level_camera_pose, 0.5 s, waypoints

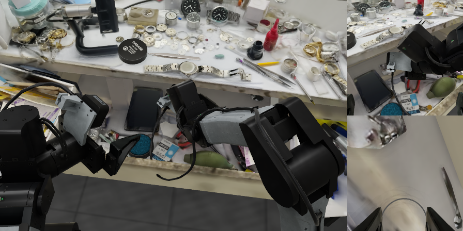R 80 751 534, 16 68 71, 56 -66 50, 42. L -105 538 353, 65 29 70, 73 0 -68, 98. Camera 779, 1 82 57, 100 -1 0
R520688383516568571556434550042 L474635338565529570573500432098

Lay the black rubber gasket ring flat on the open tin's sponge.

R515681375508572569551438559038
